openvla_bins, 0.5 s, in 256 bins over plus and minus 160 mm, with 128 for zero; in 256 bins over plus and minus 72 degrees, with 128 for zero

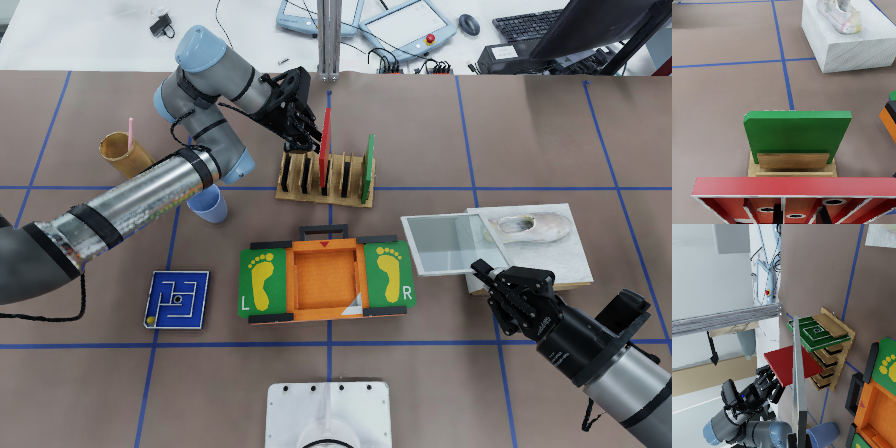R 215 67 496, -55 -57 61, 1 73 68, 6. L -39 -185 768, 62 33 71, -10 93 -35, 29. Camera 820, 2 -35 -94

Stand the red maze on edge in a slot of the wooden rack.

128 128 128 128 128 128 0 128 133 142 128 128 128 0
